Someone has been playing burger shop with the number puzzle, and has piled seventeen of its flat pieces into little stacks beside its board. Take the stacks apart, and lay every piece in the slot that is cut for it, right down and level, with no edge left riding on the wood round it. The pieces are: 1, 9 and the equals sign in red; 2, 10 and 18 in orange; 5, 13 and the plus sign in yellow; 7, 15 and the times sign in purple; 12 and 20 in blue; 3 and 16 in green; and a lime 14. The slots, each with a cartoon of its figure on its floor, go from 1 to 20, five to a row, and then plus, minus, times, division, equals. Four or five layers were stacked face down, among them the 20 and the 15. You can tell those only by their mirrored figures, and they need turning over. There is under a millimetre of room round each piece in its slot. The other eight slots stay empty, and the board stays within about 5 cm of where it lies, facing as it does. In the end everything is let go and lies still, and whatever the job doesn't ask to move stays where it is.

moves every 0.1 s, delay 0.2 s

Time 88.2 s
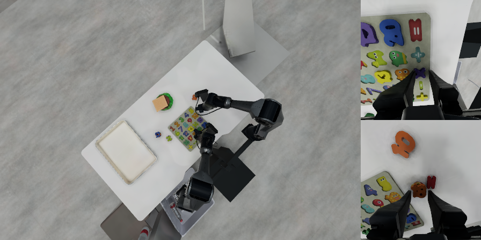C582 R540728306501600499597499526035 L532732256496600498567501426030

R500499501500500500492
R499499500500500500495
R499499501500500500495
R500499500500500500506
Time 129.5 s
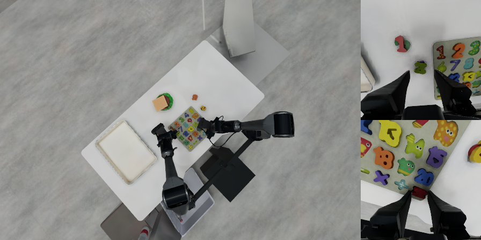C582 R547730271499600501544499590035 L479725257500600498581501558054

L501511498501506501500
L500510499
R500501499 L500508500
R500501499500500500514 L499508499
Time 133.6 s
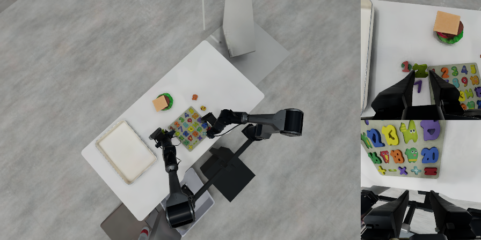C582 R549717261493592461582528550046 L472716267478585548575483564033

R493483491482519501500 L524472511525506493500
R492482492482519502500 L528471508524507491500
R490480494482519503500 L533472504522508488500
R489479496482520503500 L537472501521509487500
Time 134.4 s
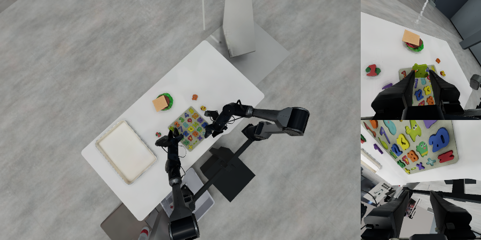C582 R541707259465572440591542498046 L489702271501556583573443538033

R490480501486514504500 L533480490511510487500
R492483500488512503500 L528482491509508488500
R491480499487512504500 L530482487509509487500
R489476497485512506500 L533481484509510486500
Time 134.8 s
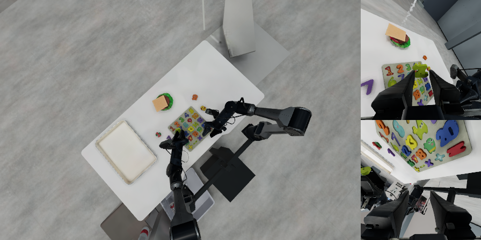C582 R537701261453562437587545479046 L499698268516546587568430524033

R491479497486510505500 L529483486507509488500
R490476493485509506500 L530482484507510487500
R489473490484509507500 L532482481506510486500
R491475490486508506500 L528484482506509488500
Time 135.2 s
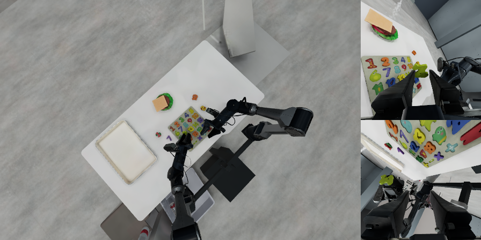C582 R533696261442551436581546463046 L508694263530537588559420513033

R493478491488506505500 L526485482505509488500
R495481491490504504500 L524486483504509489500
R497484491491503504500 L522487484503508490500
R498486491491502503500 L519488486503507492500
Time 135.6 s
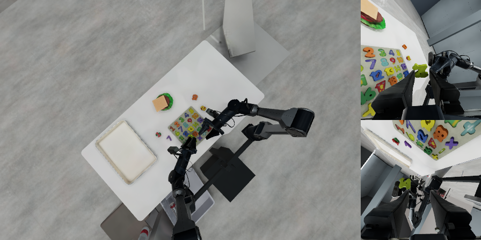C582 R529689260433539437574546450046 L516690258542529586549413504033

R500489492493502502500 L514490490503505494500
R502492494495501502500 L512491491502504495500
R503495495497500501500 L511492491502504495500
R503496495 L511492491502504495500
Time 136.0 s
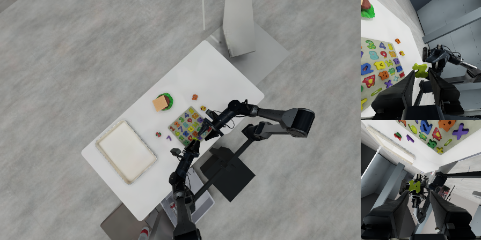C582 R528686258430533437571544445046 L521688254549524584543410501033

R503496495 L511492491502504495500
R503496495 L511492491502504495500
R502497496 L511492491502504495500
R501498498 L509493493502504496500
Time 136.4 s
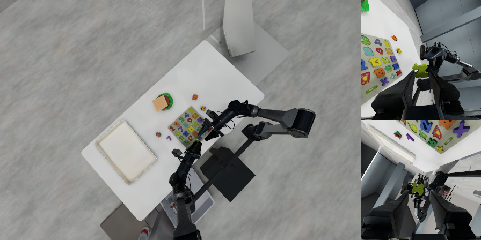C582 R528685258430533436571544445046 L523687252553522582539408499033

L506494495502503497500
L504495497
L503496497
L502496498
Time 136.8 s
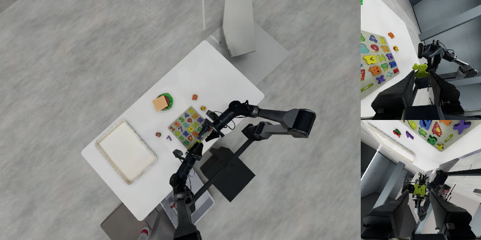C582 R528685257430531436571544445046 L525686251556519581537407497033

L502497498
L502497498
L501498499
L500498499
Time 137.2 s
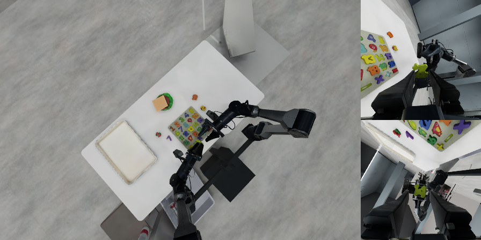C582 R528685257430531436571544445046 L525685251556519580536407496033

hold
hold
hold
hold
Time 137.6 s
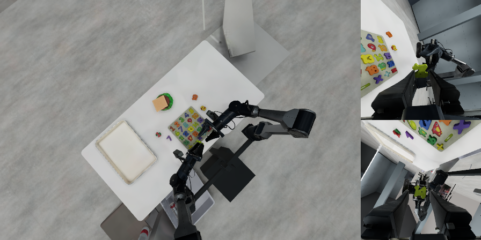C582 R528685257430531436571544444046 L525685250557518580535406496033

R497500495499500499500
R495499491
R494499490498501499500
R494500493
R493501495
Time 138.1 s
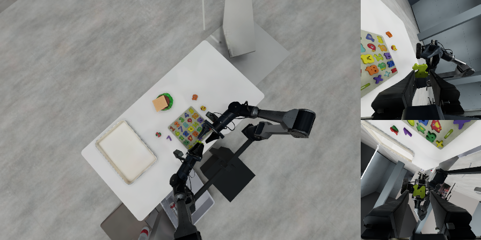C582 R528684255431531434572542445046 L526685250557518580535406496033

R493501496
R493501496
R494501497
R494501498
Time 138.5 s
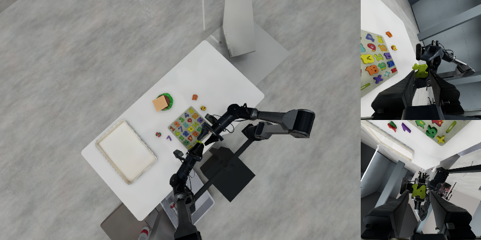C582 R526684252431530434571542444046 L526685250557518580535406496033

R495501500
R495501502
R496501503
R496501503
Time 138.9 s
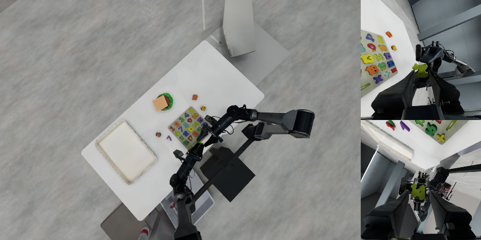C582 R526684250431530434571541443046 L526685250557518580535406496033

R496501503
R496501503501501499495
R496500502501501499495
R497500501501500500492
R499502500501499500492
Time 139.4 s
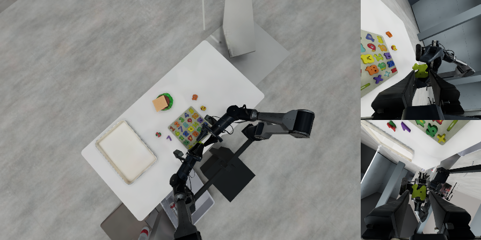C582 R525684251430530435571541443043 L526685250557518580535406496033

R500502500500499500492
R501502500500499500492
R501501500500499500492
R501500500500500500492
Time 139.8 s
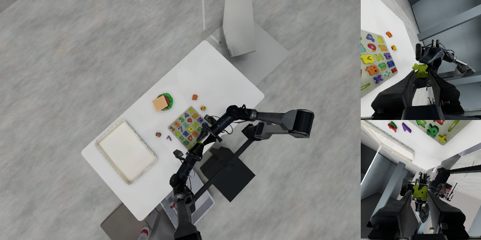C582 R525684251430531436571541443032 L525685250557518580535406496033

R501500500500500500495
R501500500500499500495
R501500500500500500506
hold
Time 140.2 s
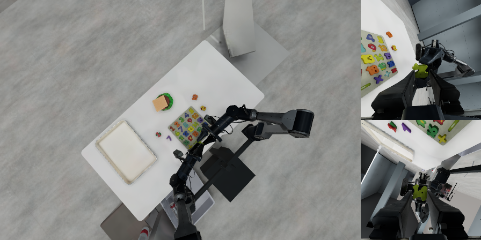C582 R525684251430531435571541443031 L525685250557518580535406496033

hold
hold
L500500501500500500514
L500500501500500500514
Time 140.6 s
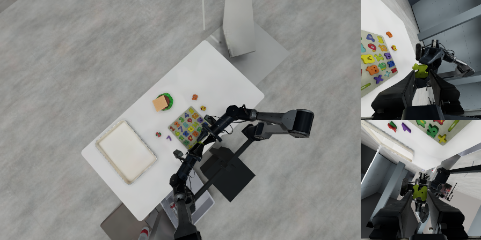C582 R525684251430531435571541443031 L525685250557518580535406496033

L500500500500500500508
hold
hold
hold
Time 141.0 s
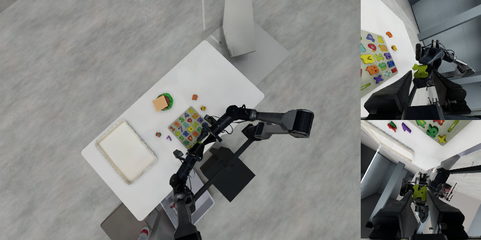C582 R525684251430531435571541443031 L525685250557518580535406496045

R505505503501498498500 L494499494
R511510506503497497500 L488497487500499501500
R515521501507493493500 L477501496499495506500
R518529496510491490500 L470506507498491510500
R514525495509492491500 L474507511498491509500
R513526496510493490500 L471507518498490511500
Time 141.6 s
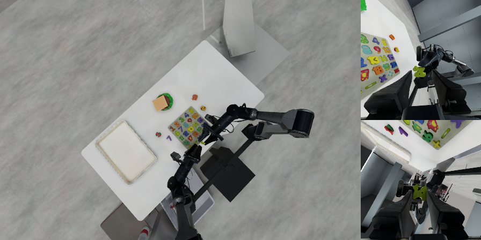C582 R528687251435537433576541449031 L520684249554519582538407497045

R513529497511493489500 L467508523498488513500
R511526498511493491500 L468508523498488513500
R511527501512493491500 L464511523496487513515
R511527503514492492500 L462513523495487513515
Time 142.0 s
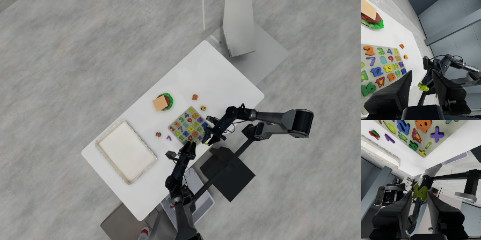C582 R534695249447550432585537462031 L512686254542526587549413503045

R509523504512494493500 L467512520495489512506
R509524506514493493500 L465513519494488512500
R509525508515493493500 L462514520493487513500
R507522509514494494500 L467512517494489511500
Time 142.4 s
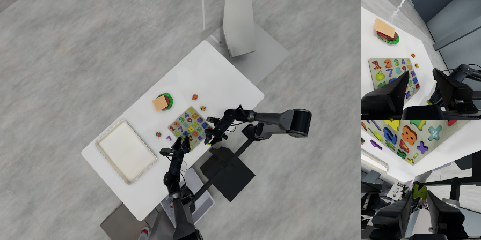C582 R539703249459563434591533475031 L501689260526534590559420513060

R507522511515493494500 L465514515492488511500
R508523513516492495500 L462515514490487512500
R505519512514494496500 L469513512491490510500
R504519515515493497500 L467515510489489510500
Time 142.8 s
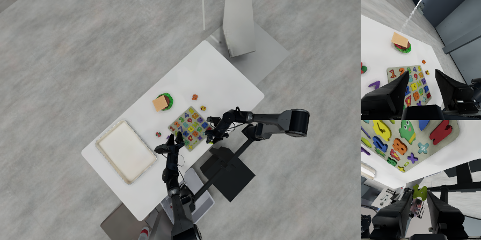C582 R544710250471575441595528489031 L490693266509543590566430526060

R504520518518492497500 L464518509486488510500
R501515515514494498500 L472515506489491508500
R500515518516494498500 L472517504486491507500
R499516521518492499500 L471519503484490508500
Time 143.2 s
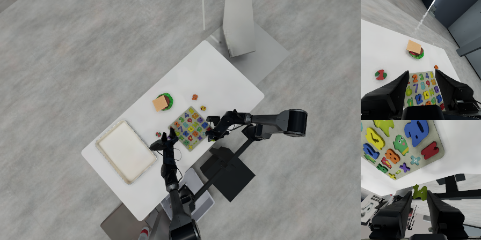C582 R548716254481585451597523503031 L479697269493553585569441542060

R497517525521490500500 L469523500480489508500
R495516528522489501500 L471525497477490506500
R491513528523489503500 L477526493476491503500
R488511528522488504500 L483527491475492502500
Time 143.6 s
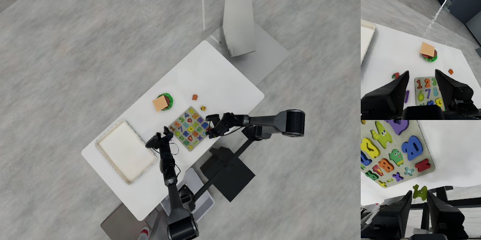C582 R550721260490593466597517518031 L469702270479565573568456559060

R484508527522488505500 L491527488474495499500
R481505526521487506500 L497526487474496497500
R477502524521486507500 L504524486474499495500
R475500522520486508500 L510522485474500493500
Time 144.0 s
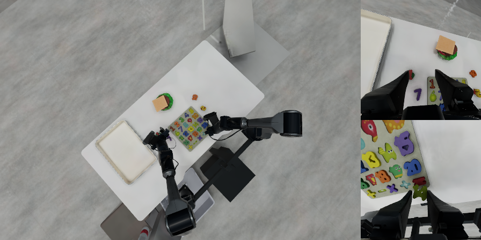C582 R549725268493599488592511536031 L463709267471581552564476573060

R471498519519485510500 L517520485475503491500
R469496516518485511500 L522518484476504489500
R466493512517484511500 L527515485477505487500
R464492509516483512500 L530512485478506485500
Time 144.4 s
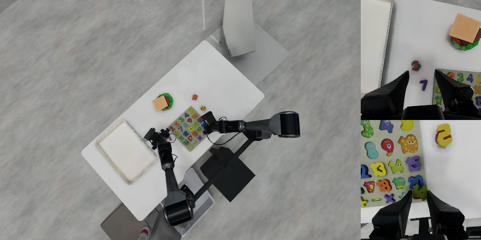C582 R544726275488599508584506554031 L466715263477593528562492578060

R463492506515483512500 L531514486480508485500
R464493504513484512500 L530517488482508486500
R471494501509488509500 L523515491487506489500
R475498500507490509500 L514516494492504493500
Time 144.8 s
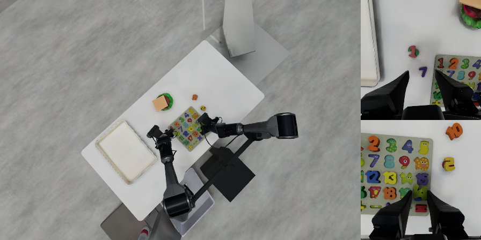C582 R536724280477594523572501569031 L474719259492599507566500575060

R477501499506491508500 L507516496496502497500
R479503498505491508500 L504516498498501498500
R485504497504493505500 L504514498
R490506495502495504500 L504511498
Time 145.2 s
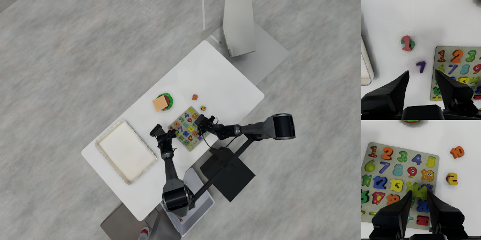C582 R529724281467590530564499577031 L478723257499600500569501572060

R493508494500497502500 L503507497
R494510493500497502500 L503506497
R494511493499497502500 L503505497
R495511492499497502500 L503505497
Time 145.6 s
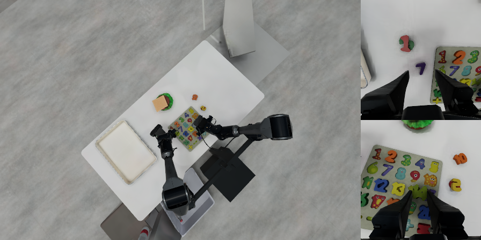C582 R527725282463587532561497579031 L478725257499600500569500572060

R496508493499497501500 L503504497
R497505494 L502503498
R497503494 L501501499
R497503494
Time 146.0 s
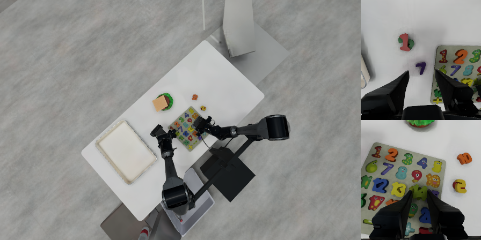C582 R526728281461587532560497580031 L478726257500600499569501572060

R497502495
R498501496
R498501497
R499500498
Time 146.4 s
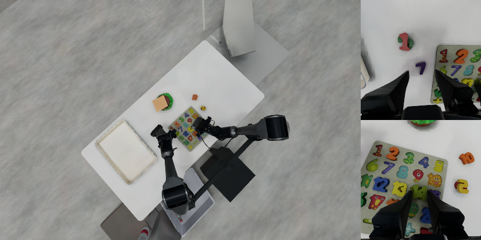C582 R525728280461587531559498581031 L478726257500600499569501572060

hold
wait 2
R500502498500500502500 L500500501500516501495
R499505496500500503500 L500500500499531501495
R500506496 L499506501499530501492
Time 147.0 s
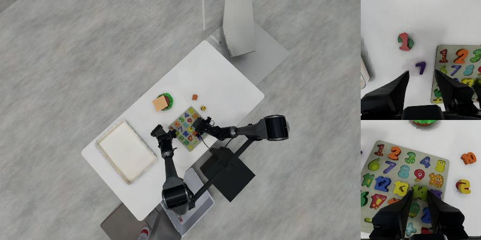C582 R525729280460587530558498581031 L479726257500600499571501571059

R501505498 L497511501500521501492
R501503500 L497511502500511501492
R502502501 L497511501501506501492
R502502501 L497510500501502501492
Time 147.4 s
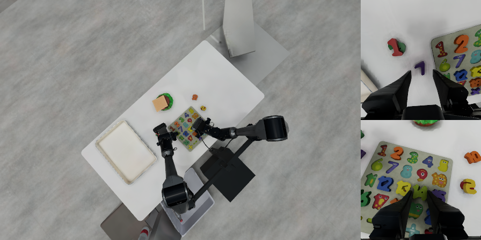C582 R524730278458586529558501581031 L479728257500600498588501548048

R502502501 L497509500500501501495
R501502501501501500514 L497507500
R501501500 L497507500
R500500499500500500496 L497505500
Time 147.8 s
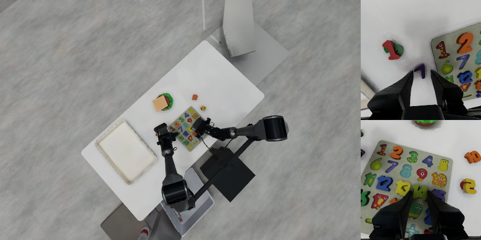C582 R525730278458586530558500581034 L479731257500600498589501545039

R499500499501500500492 L497504500
R499500499501500500495 L498503500
R498500498 L498502500
R498499498 L498501499
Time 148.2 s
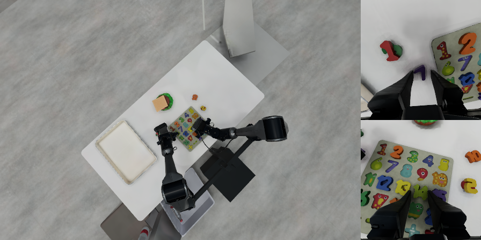C582 R525730278458586530558501581035 L479733257500600498589501545039

R498499499 L498501499
R498498500 L498501500500500500495
R498498500 L498500500500500500495
R498498500 L498500500500500500492
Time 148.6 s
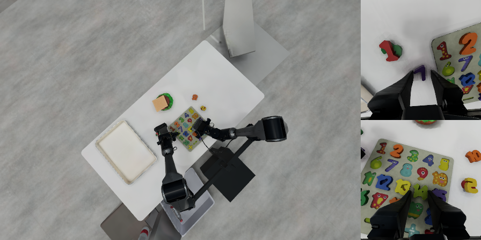C582 R525731277458586530558500582035 L479733257500600498589501545038

R498498500 L499500500501500500492
R498499500 L499500500500500500492
R498499500 L499500500500500500492
R498499500 L499499500500500500492
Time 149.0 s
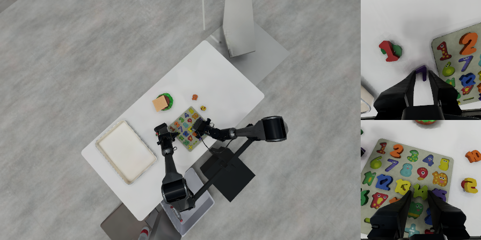C582 R525731277458586530558500582035 L479733257500600498589501545028

R499499500 L500499500500500500492
L500500500500500500495
L500500500500500500506
hold
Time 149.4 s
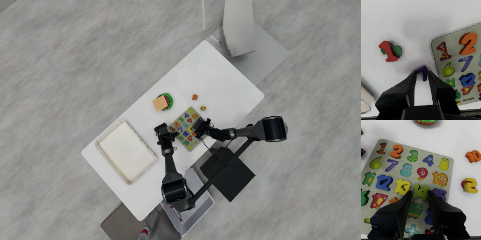C582 R525731277458586530558500581035 L479733257500600498589501545026

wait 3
R499492501499500499500
R499484501
R501481504498501496525
R504482508496503495525
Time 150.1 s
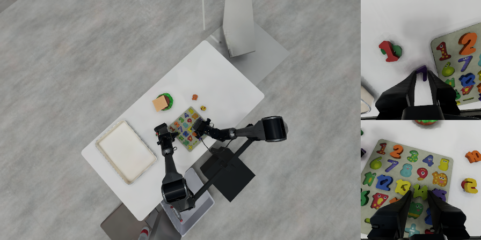C582 R524730277459586530558500581035 L479733257500600498589501545026

R509488519493506493513
R514494529491510492500
R517496537489512491500
R517497539488513490500
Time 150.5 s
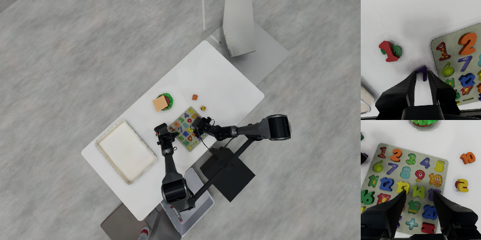C582 R525725280465590527561500579059 L479733257500600498589501545026

R517496539486514488500 L500491500
R518496537485514487500 L500483500
R519499536485514486500 L507477508501503500500
R520501534485514485500 L514473517502507501500
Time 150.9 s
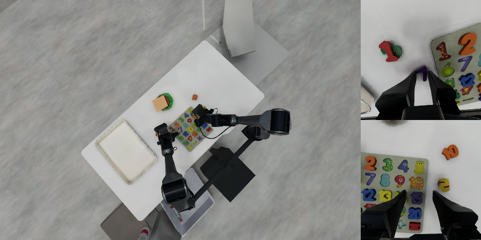C582 R530724293479596519573503568059 L479733257500600498589501545026

R517501528487511487500 L523479525502510501500
R514501521489509490500 L530486529502513501500
R511501515491507493500 L530493527502513500500
R507501508494504496500 L520498516500508500500
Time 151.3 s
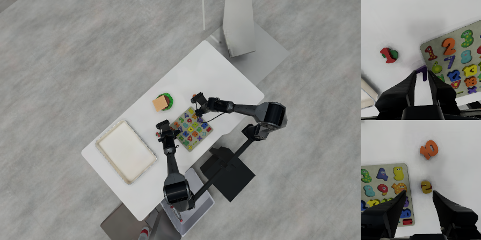C582 R536723304496600506583500556059 L483726262499600500592501539026

R504502503497502498500 L517500513500506500500
R503502501 L517501513500506500500
R502502501 L518500514500506500500
R501502500 L516500512500506500500
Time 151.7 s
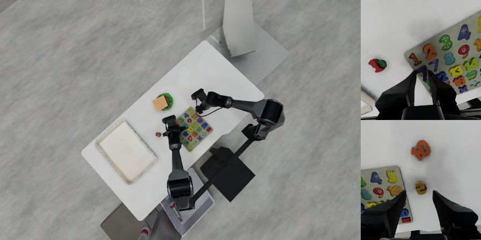C582 R537723307500600501585499553059 L490726269499600501596501529026

R502501501 L512500509500505500500
R501501500 L509502506500503500500
R501501500 L507505503
L507506502500502500500
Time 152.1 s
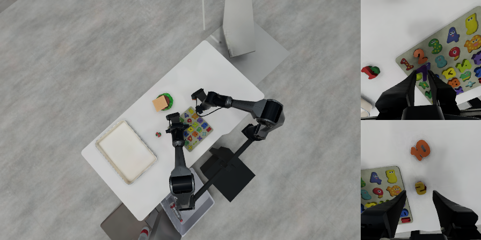C582 R538723307500600501585499552059 L494726272499600502597501524026

L507507502
L507508502500502501500
L505507502
L504505501
